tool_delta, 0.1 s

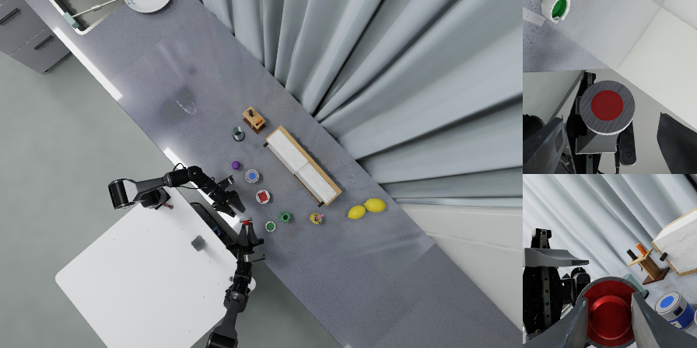R -56 1124 -96, 8 -18 98, 79 61 5, 27. L -95 1115 -36, 71 31 -64, 57 -78 26, 67. Camera 1299, 0 100 10, 100 0 0

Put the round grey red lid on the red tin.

R500500500500500500473 L500500502500500500501
